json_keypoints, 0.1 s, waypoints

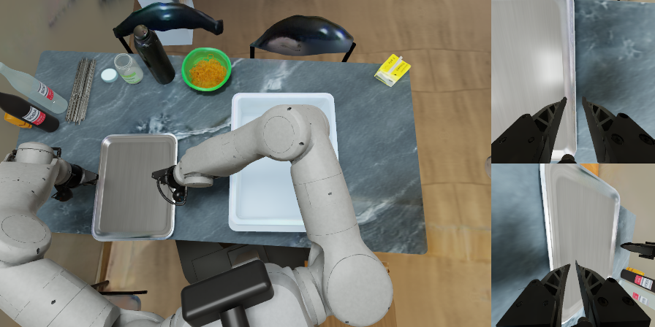R 388 158 68, 19 56 -81, 26 76 59, 16. L 477 408 58, 0 -1 -100, 33 95 -1, 32. Camera 141 -61 970, 23 -7 -97, -33 -94 -2
{"right": {"points": [364.8, 91.1, 164.9, 383.1, 144.2, 57.3, 392.5, 171.6, 78.4]}, "left": {"points": [477.9, 409.3, 178.1, 485.9, 432.3, 57.8, 468.9, 383.2, 58.5]}}

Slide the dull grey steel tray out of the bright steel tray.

{"right": {"points": [363.6, 90.0, 150.7, 382.9, 146.1, 45.0, 392.3, 172.3, 66.4]}, "left": {"points": [477.6, 407.6, 172.8, 486.0, 431.3, 52.6, 468.8, 381.8, 53.1]}}
